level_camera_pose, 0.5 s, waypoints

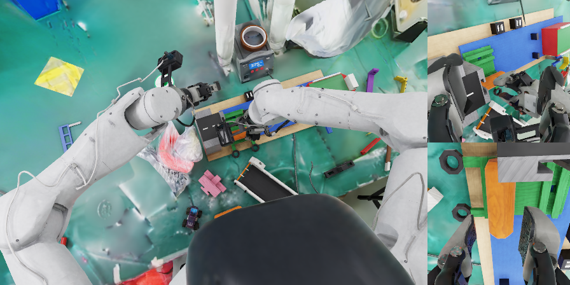R 104 953 255, -19 98 -5, -31 -1 95, 45. L -21 800 333, 50 71 49, 79 -61 9, 70. Camera 1044, 0 98 22, 100 0 0
R526738314481598495469499595045 L495700333550571549579439509070

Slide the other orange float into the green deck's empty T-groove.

R530721313481598500461492592044 L488701320552561559576435501070
